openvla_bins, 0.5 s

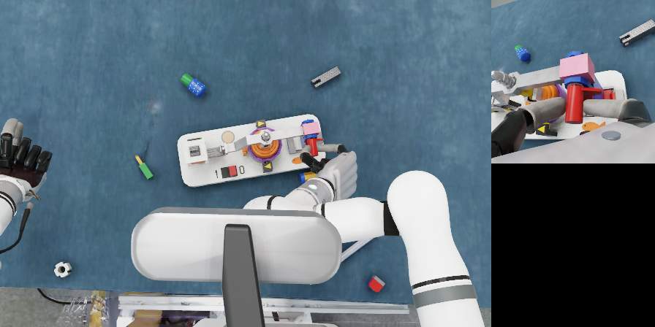R 131 -30 1004, -41 -60 69, 90 -12 43, 15, tips 0 97 119, -16 112 149, -14 79 81, -30 80 71, -46 83 61. L -415 -72 924, -19 -98 11, -18 14 97, 22, tips -1 92 122, 21 114 146, 18 80 82, 34 81 71, 54 79 71. Camera 1120, 0 -15 -99

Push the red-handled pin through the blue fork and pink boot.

129 128 128 120 109 127 0 128 128 128 128 128 128 128 128 128 128 128 128 128 128 128 128 128 128 128 128 128 74 128 128 128 128 128 128 128 128 128 128 128 128 128 128 128
